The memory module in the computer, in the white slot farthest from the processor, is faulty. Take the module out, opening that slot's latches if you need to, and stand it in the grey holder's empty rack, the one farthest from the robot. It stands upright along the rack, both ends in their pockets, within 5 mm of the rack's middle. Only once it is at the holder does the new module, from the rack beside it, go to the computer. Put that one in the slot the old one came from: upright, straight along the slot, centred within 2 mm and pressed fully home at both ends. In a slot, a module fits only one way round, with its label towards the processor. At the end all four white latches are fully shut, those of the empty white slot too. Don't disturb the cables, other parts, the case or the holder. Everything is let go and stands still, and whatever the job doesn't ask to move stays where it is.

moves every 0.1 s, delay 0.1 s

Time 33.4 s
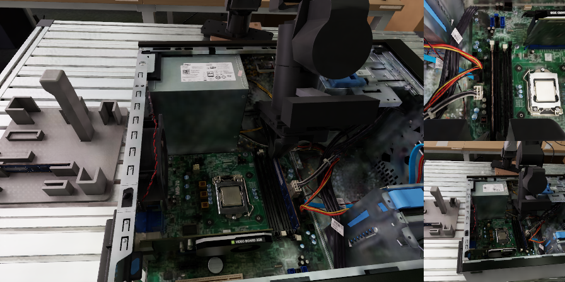C552 R530588308509587452401503487010

R500501497
R500501498
hold
hold
hold
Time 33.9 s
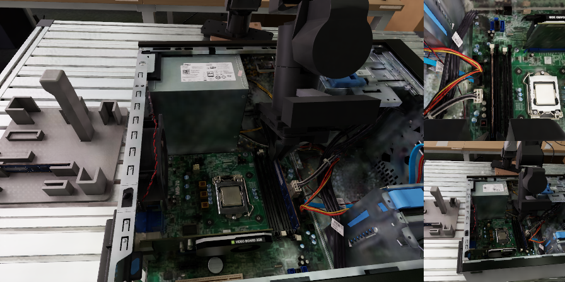C552 R530588307509586450401503487010

R500501501500500500490
R500500501500500500490
hold
hold
hold
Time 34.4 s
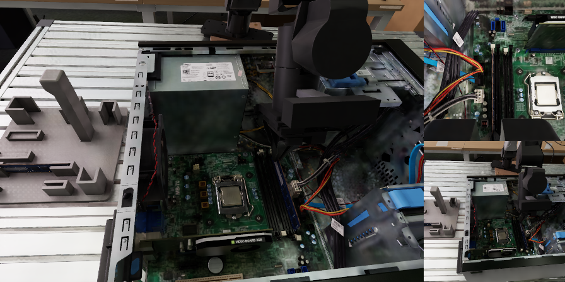C552 R530588307510586450401503487001

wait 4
R499500504501500500514
R498500508501500500506
R498500511500500500505
R500497511
R499494509500500501505
R499494512
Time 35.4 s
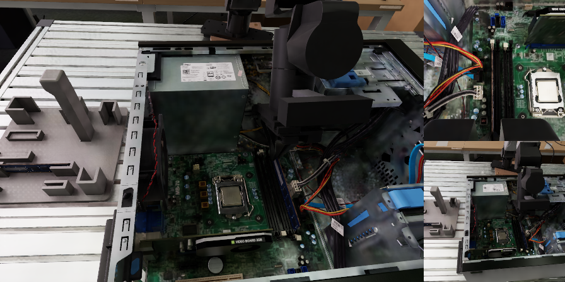C552 R530589308510586450401504487003

R498495514
R498495515
R498495514
R498495514504500501500
R499495514504500501500
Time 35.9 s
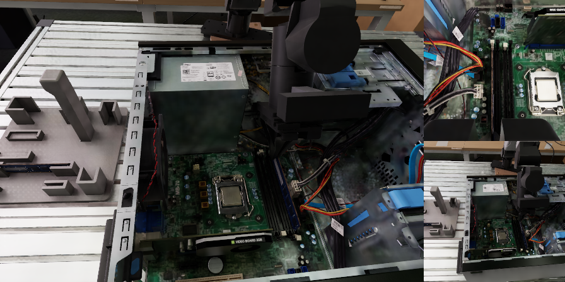C552 R530589308510585448401504487003

R498495514504500501500
R499496514504500501500
R499499510503500501500
R500501506
R500502503
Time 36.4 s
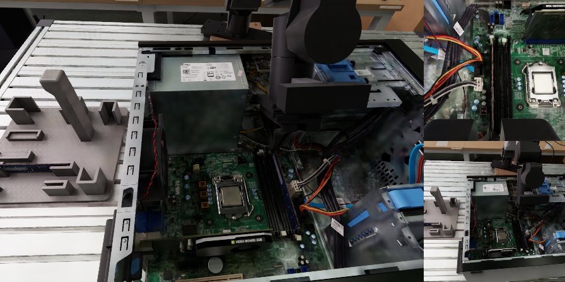C552 R529587311509586449401503487003

R500502503
R500502503
R500502503
R500502503
R499502503
R499502503
R499502503
R500499501
R500496499
R500493498502500500508
R500491497502500500508
R500492497501500500505
R502489486496500499500
R503485475491500498500
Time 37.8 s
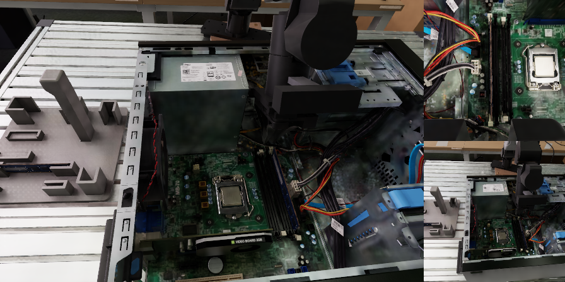C552 R528589318507591460401502488011

R504484470488499498500
R505483467487499498500
R505483466486499498500
R505484467487499498500
R504489473489500498500
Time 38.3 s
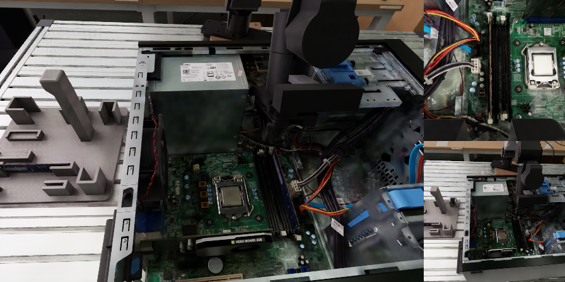C552 R528586316507590457401502488011

R503494480492500498500
R502498488495500499500
R502501493
R502502497
R501503499
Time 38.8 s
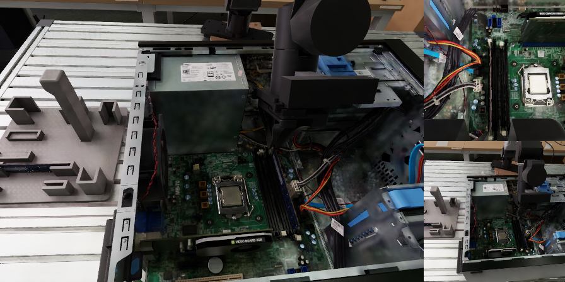C552 R529584310508586450401502487011

R500504501
R500503502
R500502502
hold
hold
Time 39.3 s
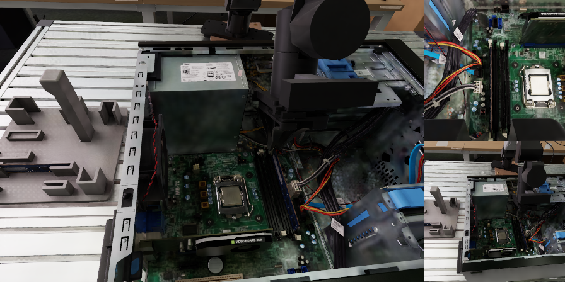C552 R529585310508586450401502487011

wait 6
R501501496497500499500
R501501491494500499500
R502502486491500499500
R502503485490500499500
R501503488492500499500
R501502488492500499500
R501502489492500499500
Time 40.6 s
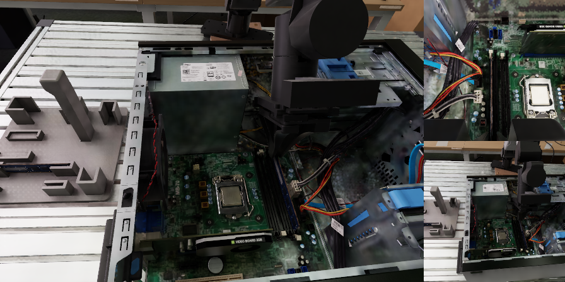C552 R529585306509582443401502487011

R502504490493500499500
R502506491495500499500
R502506490495500499500
R501506492497500499500
R501506496
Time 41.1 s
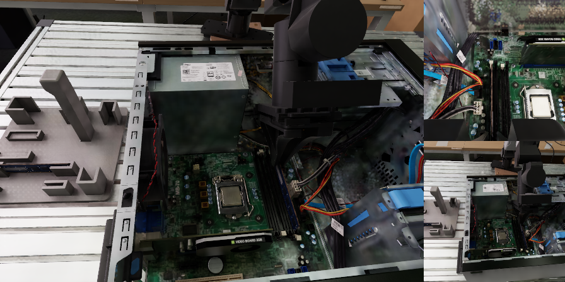C552 R530586302510577437401502486011

R500505499
R501503499
R500503500
R501503500
R500503500
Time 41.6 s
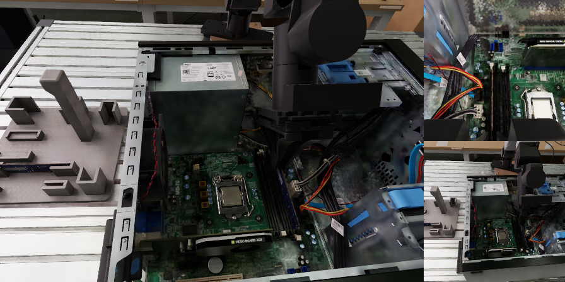C552 R530586301510577437401502486011

R500504501
R500503502
R500502502
hold
hold
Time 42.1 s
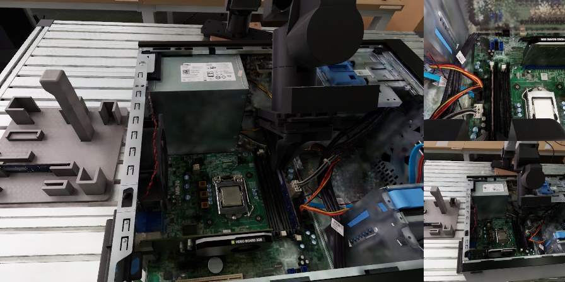C552 R530587301510577437401502486011

R500500500500500500488
R500500500500500500488
hold
hold
hold
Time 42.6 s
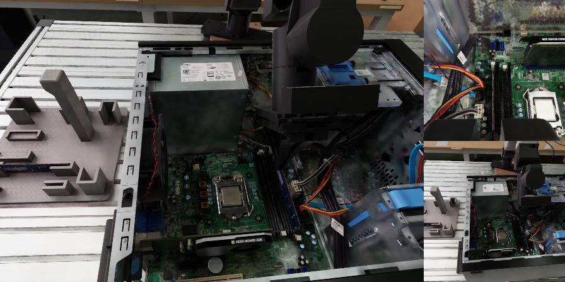C552 R530587301511577437401503486001

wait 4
R499497500
R499495500
R499493500
R499490500
R499487500
R499483500
R499480500
R499477500
R499478500
R500480500
R500481500
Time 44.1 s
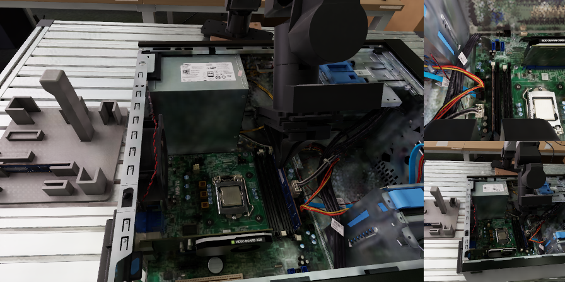C552 R530586302511578438401503486001

R499481499
R499481499
R499481499
R500483499
R500486497497500500499
R500492497
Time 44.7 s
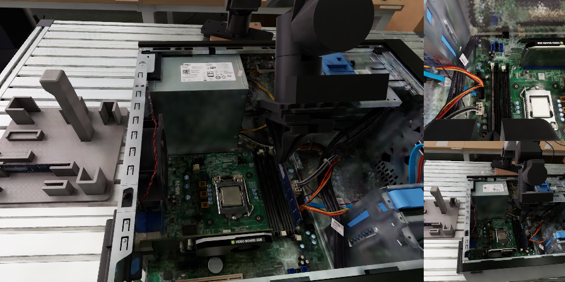C552 R530582302511578438401503487001

R500498498
hold
hold
hold
hold
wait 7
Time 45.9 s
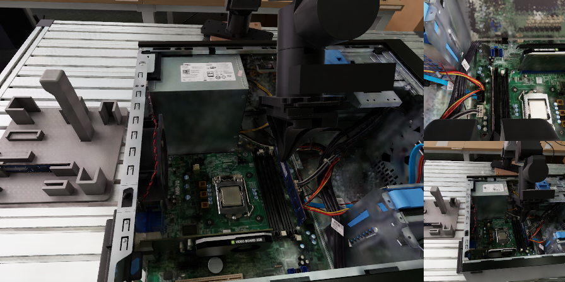C552 R530581301511577437401503486001

R500502501
R500502501
R500503501
R500503501
R500483500
R500463498
R499442497500502500499
R499425495498504500499
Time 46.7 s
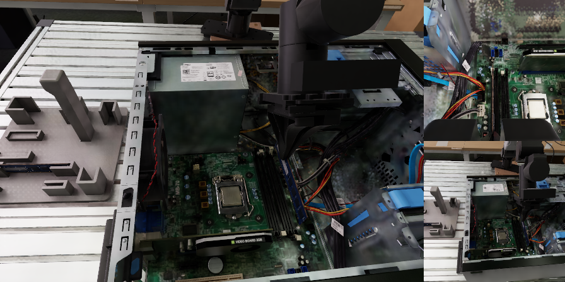C552 R530577301511577437401503486001

R498419501497507500499
R497421507499509500499
R492426510501513499499
R490431510503515498499
R479453508504517497499
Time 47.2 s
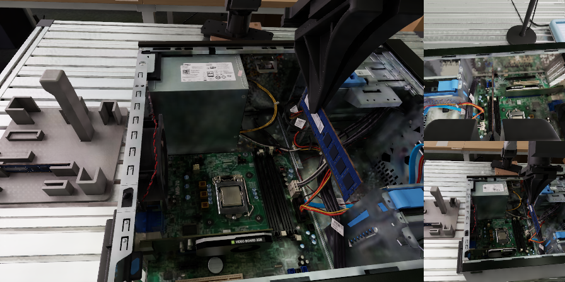C552 R528540295504569428400501496001

R468479505507519496499
R462506505511519496499
R454521503512520495499
R453521502510520495499
R455513500506519495499
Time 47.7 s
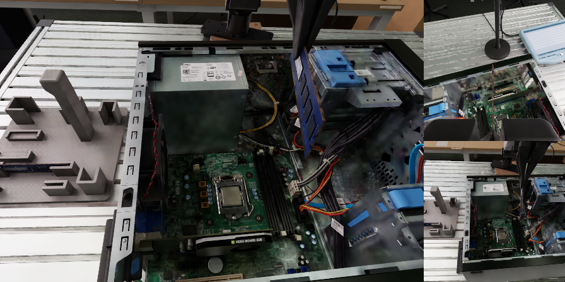C552 R514532294491570430402505518001

R468506498503514496499
R468504498501514496499
R466505498501514495499
R459507497501516494499
R465508498501514495499
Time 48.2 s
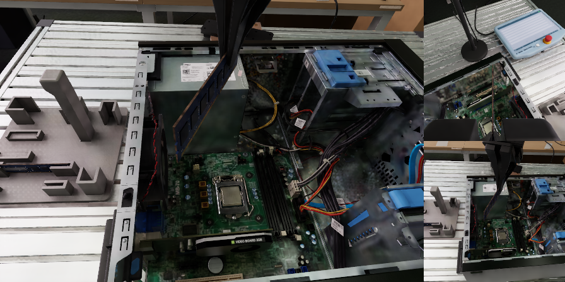C552 R502532293482570431406508533001

R465509500502514495499
R465508501501514495499
R460508500500515495499
R469508502501513496499
R465508503501514496499
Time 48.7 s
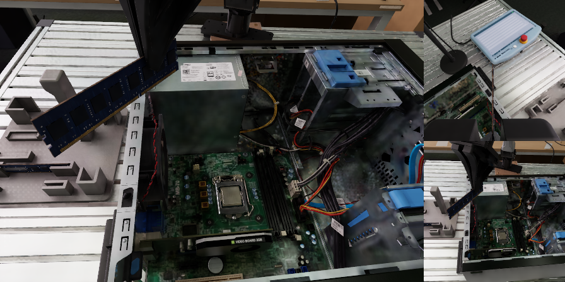C552 R486534293473570434413512548001

R464507504500514495499
R458508505499516495499
R467509505500513495499
R465509506500513495499
R465509506500514495499
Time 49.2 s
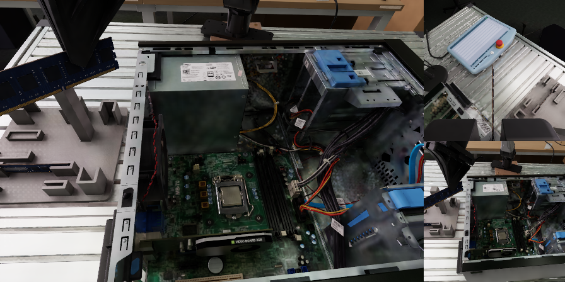C552 R470535295463570438424516563001

R460509508499515495499
R468509508500513496499
R466513510501515495499
R465516508500516495499
R464518508500517495499
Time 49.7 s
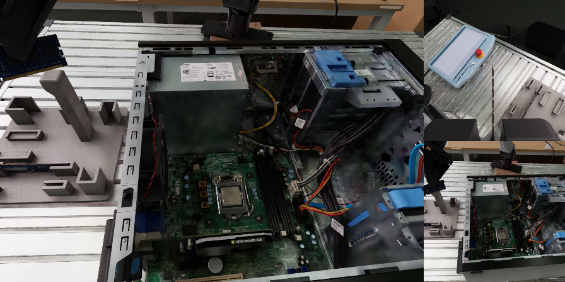C552 R457536297457569442435520573001

R464526507500521494499
R463531505500524494499
R474526502500519495499
R479532498500520496499
R481535496500523497499
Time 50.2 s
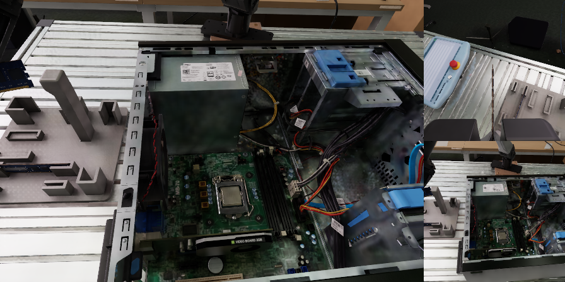C552 R445544299448572453453522586001

R485528495499520498499
R484535493499521499499
R484538492498523500499
R487531492498520501499
R490538491500518502499
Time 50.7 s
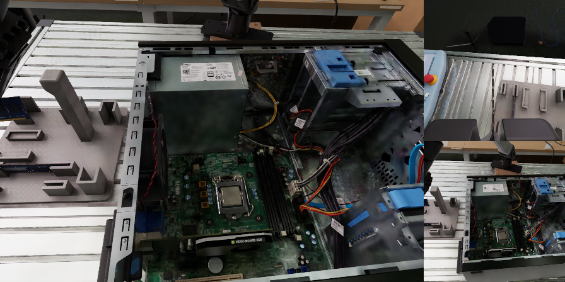C552 R440556299439573467476522594001

R493541491502515503499
R494534491502513503499
R496534493504509503499
R497532494505506503499
R498527496505504503499
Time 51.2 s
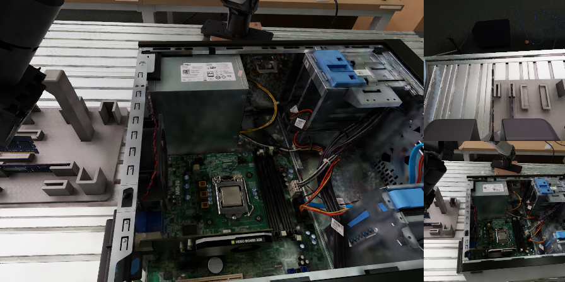C552 R438570297433572480489516598001

R498517495503503503499
R498516495503503503499
R498516495503503502499
R499516495503502502499
R501517496503502501499
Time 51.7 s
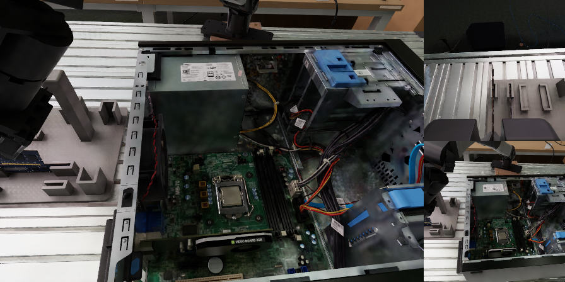C552 R437574295431570484490512599001

R502517498504501501499
R502517498504501501499
R501517497504501501499
R501514497503501501499
R501511498
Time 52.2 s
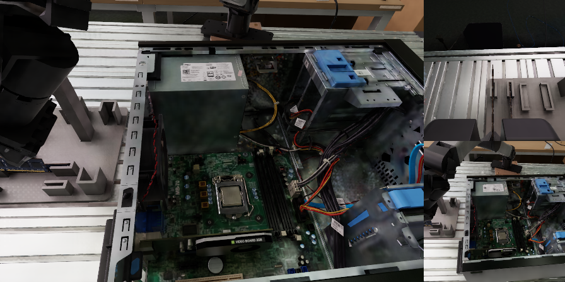C552 R437577295430570486490509599001

R502508500
R502507500
R502508500
R502508499
R502508499
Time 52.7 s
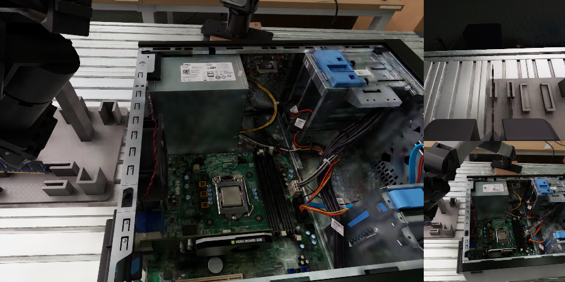C552 R437578295429570487490509599001

R502507499
R501504500
hold
R499496501
R499497501
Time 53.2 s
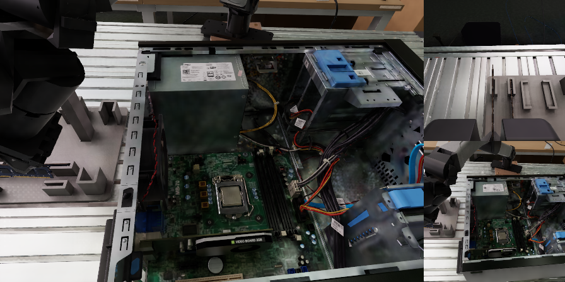C552 R437580295430570488490507599001

R500499501
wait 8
R500502500
R501505501501500499499
R501507500
R501509500
R502512500502501499499
R502514500
R502513500
R502512499
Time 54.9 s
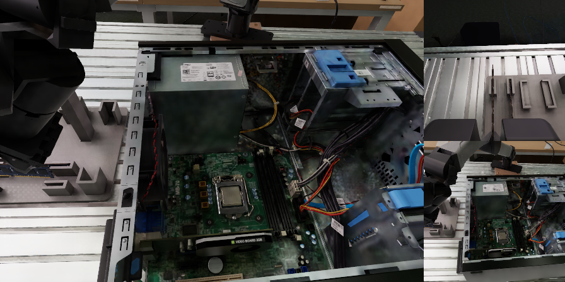C552 R437581295430570489492507599001

R502510499
R502510499
R502510499
R502510499
R502509499
R502507499
R501502499
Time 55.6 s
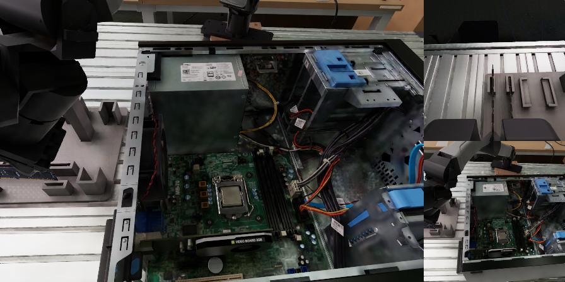C552 R438584295430571491492505600001

hold
R499498499
R499498499
R499498499
R499498499
R499498500
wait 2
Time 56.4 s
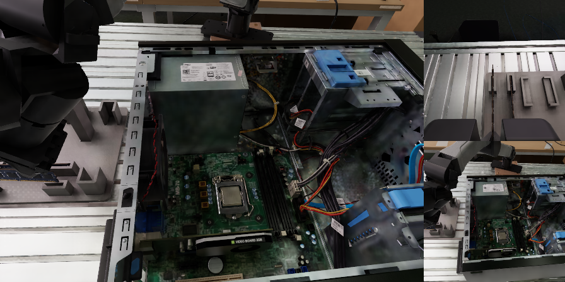C552 R438584295430571490492505600001

hold
R500502500
R500503500
R501504500
R501505500501500500499
R501507500
R501508500
R502509500
R502510499502500500499
R502508499
R502505498
R502505499
R502505499
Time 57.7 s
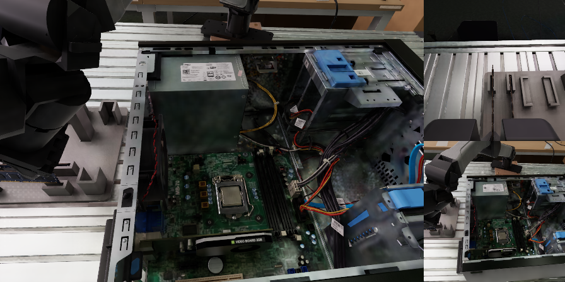C552 R438585295429570491492504600001

R502505499
R502504500
hold
R501498500
R500498500
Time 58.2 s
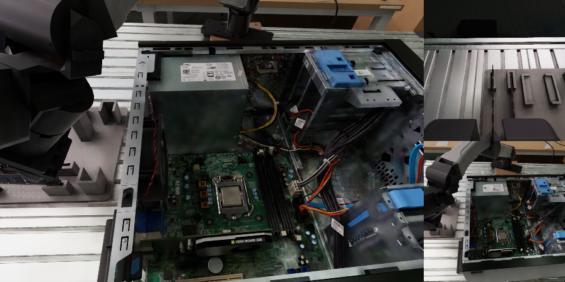C552 R438587295430571492492503600001

R500498500
hold
R501498500
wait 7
R500498500
R499497500
R499496500
R499496500
R499497500
R499497500
R499497499500499501499
R500498498501499502499
R500499498501499501499
R499500498500499500499
R499501498499499498499
R499502498498499497499
R499504498497499495499
R500505497496498494499
R501504497497498494499
R501504497498499496499
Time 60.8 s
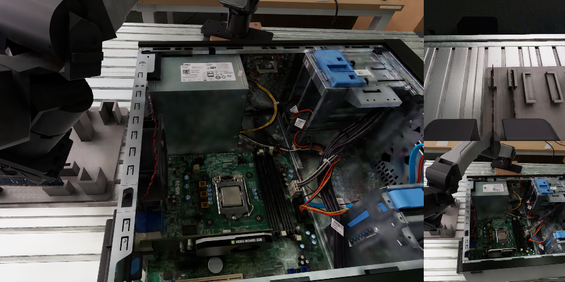C552 R439588295433573490491505599001

R501501498498499497499
R501501498
R501501498
R501501498
R501500498
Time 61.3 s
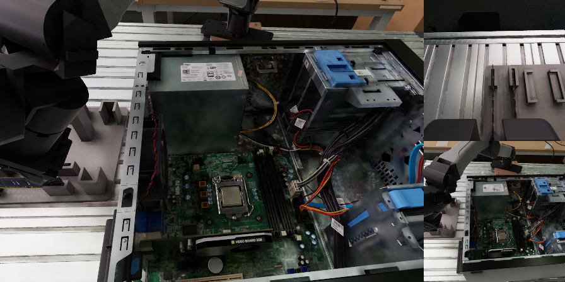C552 R439589294434574489491506599001

hold
hold
hold
hold
hold
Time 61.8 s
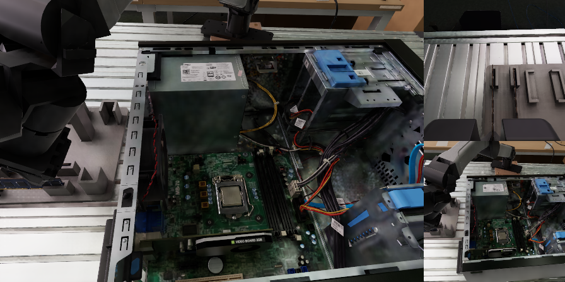C552 R439588294435575488490507599001

hold
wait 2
R499502501501501501515
R499502500501501501515
R499502501501501501514
R499505502
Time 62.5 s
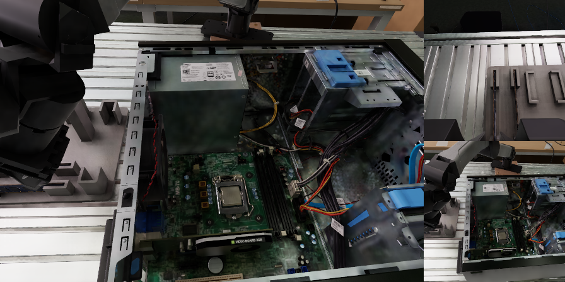C552 R439586293434574487491509599018

R500509504
R500509503
R500510503
R501509503
R501506502
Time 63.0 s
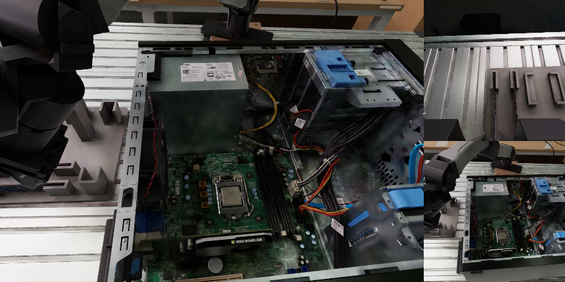C552 R438588294434574489491507599017

R500502501
hold
R500494500499500500500
R499487500498500501500
R499480500497500501500
R498474500496500502500
R499474499496500502500
R499474498496500502500
R499474498496500502500
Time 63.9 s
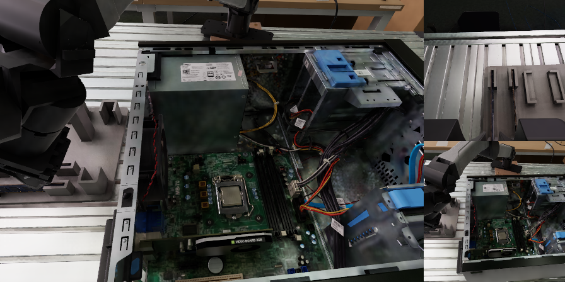C552 R439588295434575490491506599017

R498473498495500502500
R498473496495500502500
R498472495494500502500
R498473495494500502500
R499477496495500502500
